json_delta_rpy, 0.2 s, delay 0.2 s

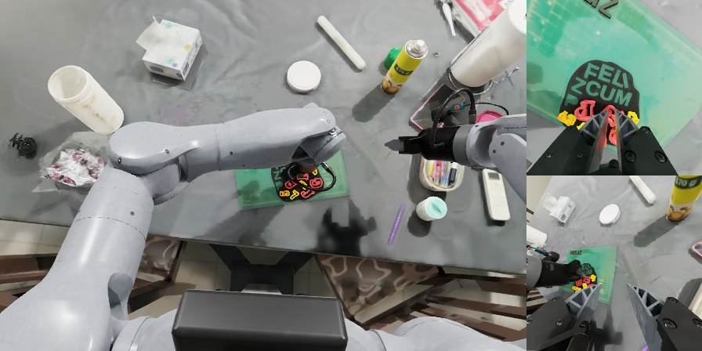R 391 -286 161, 31 49 -82, 29 -87 -41, 37. L 354 -92 24, 0 1 -100, 69 -72 0, 9. Camera 103 0 825, 28 2 -96, 5 -100 0

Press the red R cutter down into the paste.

{"left": {"position": {"x": 3.8, "y": -5.0, "z": 7.2}, "rotation": {"roll": -0.3, "pitch": -0.2, "yaw": -0.2}, "grip": 0.09}}
